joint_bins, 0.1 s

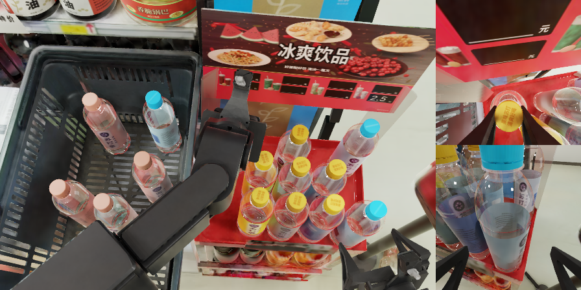R joints 13 6 -2 -123 -7 -2 40, 378 -226 111, 94 1 -34, 1 -100 -1, 99. L joints 78 -10 -86 72 79 32 -48, 621 -44 202, 56 -31 -76, -48 -88 0, 28. Camera 309 70 870, 39 -10 -92, -24 -97 0

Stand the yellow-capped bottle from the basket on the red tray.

128 128 128 128 128 128 128 252 128 128 128 128 127 129 129 111
